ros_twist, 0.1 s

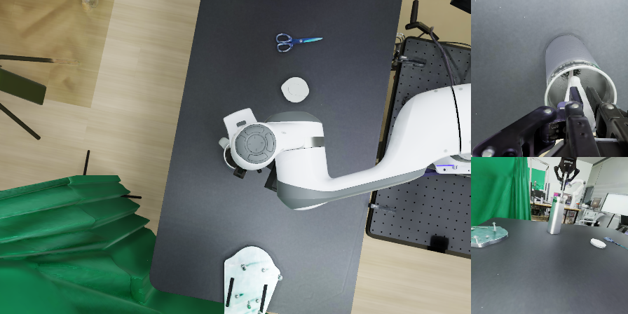R 628 176 280, 0 0 -100, 23 97 0, 12. Camera 647 236 1257, 1 -5 -100, -98 -21 0

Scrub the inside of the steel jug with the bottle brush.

twist: {linear: {x: 0.000, y: 0.000, z: -0.005}, angular: {x: -0.03, y: 0.00, z: 0.00}}
gripper: {position: 0.044}
